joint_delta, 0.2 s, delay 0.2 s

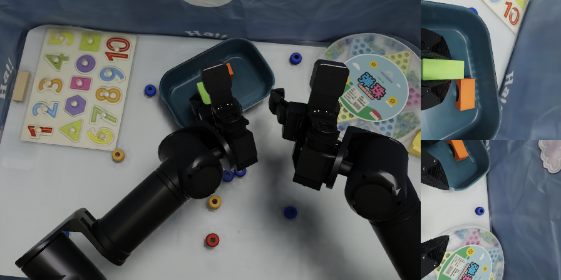R joints -17 -27 28 -117 -78 48 -70, 501 -141 133, 69 -6 -72, -8 -100 0, 73. L joints -22 5 -42 -85 60 19 77, 518 56 43, 63 28 -72, 41 -91 0, 30. Camera 193 16 878, 25 2 -97, 10 -100 0

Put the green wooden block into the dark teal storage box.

R500500500500500500500501 L490508476523514470492489
